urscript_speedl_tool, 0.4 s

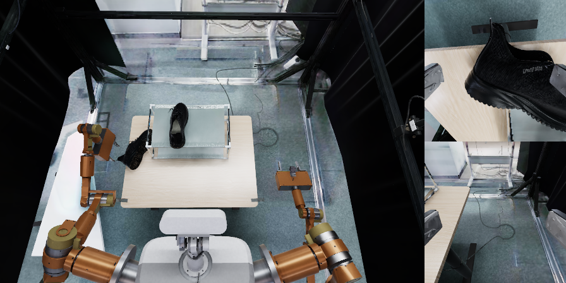R 414 1207 370, -1 37 93, 100 -2 1, 84. L -541 1283 455, 19 98 -7, 10 6 99, 83. Camera 1414, 1 92 38, 100 -1 0

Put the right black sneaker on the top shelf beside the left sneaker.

speedl(in_tool([0.000, 0.000, 0.000, 0.00, 0.00, 0.00]), a=5) # right
rq_move(1) # right
speedl(in_tool([0.015, -0.003, 0.017, 0.00, 0.00, -0.06]), a=5) # left
rq_move(1) # left
